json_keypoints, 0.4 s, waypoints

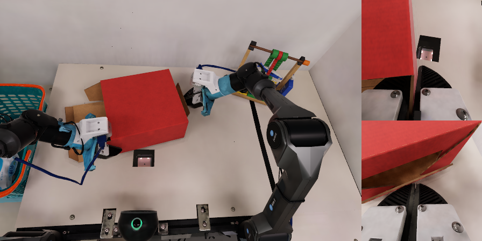R 428 -111 67, 14 66 -74, 98 -17 3, 0. L 255 118 62, 7 -66 -75, -99 -12 2, 4. Camera 2 -1 711, 47 -12 -88, -5 -99 10
{"right": {"points": [411.5, -190.6, 155.3, 418.5, -109.7, 66.4, 438.2, -113.2, 67.0]}, "left": {"points": [246.4, 196.5, 152.4, 242.5, 116.0, 62.7, 266.7, 119.0, 62.3]}}

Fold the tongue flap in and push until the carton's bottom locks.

{"right": {"points": [410.4, -185.4, 155.5, 417.9, -104.2, 66.9, 437.5, -107.7, 67.6]}, "left": {"points": [246.4, 196.5, 152.3, 244.7, 116.4, 62.4, 264.6, 118.9, 62.1]}}
